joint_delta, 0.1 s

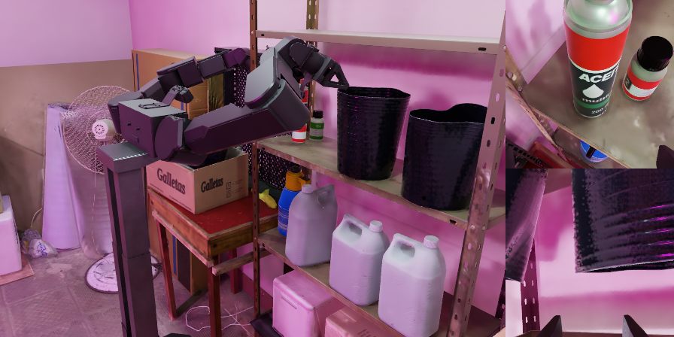R joints -160 67 124 -122 90 73 -74, 373 -408 667, 78 -31 -55, 41 91 7, 33. L joints 101 -40 -79 71 104 -23 -61, 574 145 579, 40 -67 -63, -84 -54 4, 78. Camera -502 -1208 848, 55 76 -34, 81 -59 0

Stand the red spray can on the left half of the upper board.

R500500500500500500500504 L508497505505500494501501
